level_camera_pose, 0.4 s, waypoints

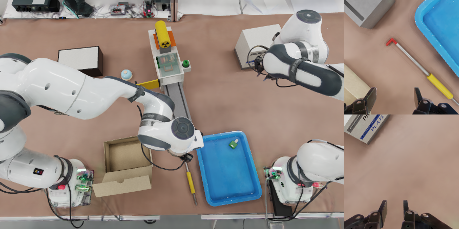R 399 811 487, 0 100 0, 78 0 -63, 27. L 5 910 152, -5 100 -4, 85 2 -53, 60. Camera 1053, -1 94 35, 100 1 0
R600703372500600500578500437027 L501728288495600496585502447060

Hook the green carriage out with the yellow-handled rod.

R600703372501600500578500437026 L515730268498600499600502503060
